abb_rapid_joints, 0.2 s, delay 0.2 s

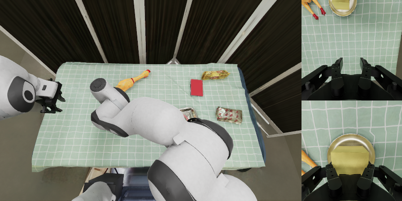R joints 28 41 18 -99 -18 137 100, 477 223 47, 1 1 -100, -100 -1 -1, 58. L joints 7 -8 18 -137 3 129 67, 427 454 224, -1 -1 -100, -100 -2 1, 44. Camera 228 -4 853, 37 1 -93, 6 -100 1
T_ROB_R: MoveAbsJ [28.1,40.9,18.5,-98.5,-17.6,136.9,99.6], vmax, fine, tool0;
T_ROB_R: g_MoveTo 57.7;
T_ROB_L: MoveAbsJ [7.0,-8.2,18.2,-137.3,3.0,128.9,67.2], vmax, fine, tool0;
T_ROB_L: g_MoveTo 43.9;

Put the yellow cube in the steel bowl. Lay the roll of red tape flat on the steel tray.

T_ROB_R: MoveAbsJ [27.9,40.6,18.5,-98.8,-17.5,136.8,99.6], vmax, fine, tool0;
T_ROB_R: g_MoveTo 84.7;
